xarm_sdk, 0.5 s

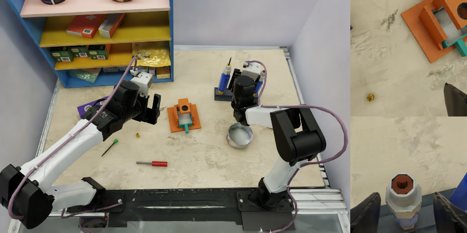R 466 -265 122, 92 -30 -23, -31 -95 -1, 47. L 286 120 196, 70 -36 -62, -38 -92 10, 86. Camera -165 22 949, 49 0 -87, -1 -100 0
right.set_servo_cartesian([466.2, -264.8, 122.0, -177.2, -76.5, -21.1])
right.set_gripper_position(469)
left.set_servo_cartesian([286.0, 119.5, 196.1, 171.1, -51.1, -15.7])
left.set_gripper_position(850)

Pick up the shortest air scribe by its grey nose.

right.set_servo_cartesian([467.9, -262.7, 120.8, -176.8, -76.4, -20.9])
right.set_gripper_position(465)
